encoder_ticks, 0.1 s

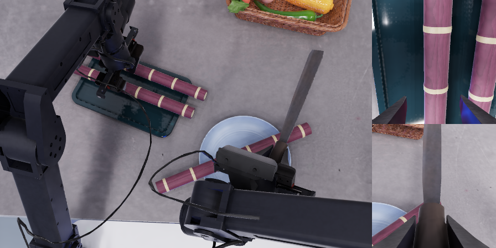R joints 78 104 75 -94 59 111, 195 -93 178, 77 -45 -45, -36 -89 27, 26. L joints -13 118 98 -69 1 -82, 388 219 82, -2 -2 -100, 94 -34 -1, 44. Camera -13 11 852, 36 9 -93, 5 -100 -7
2938,3226,2902,975,2719,3308,26,1900,3394,3159,1262,2057,1120,44

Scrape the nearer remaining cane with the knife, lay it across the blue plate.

2939,3226,2902,974,2718,3308,0,1910,3402,3171,1260,2044,1147,44
